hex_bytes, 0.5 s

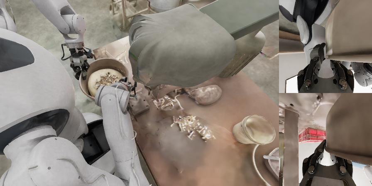R -62 622 350, 11 75 66, -97 -7 25, 6. L -289 630 386, 2 80 -60, 99 -11 -11, 6. Camera 771, 0 90 43, 100 0 0

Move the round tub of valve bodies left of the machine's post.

6EE8908FB89A7E389FFFF9CC7BA69888F7F08AAFFF
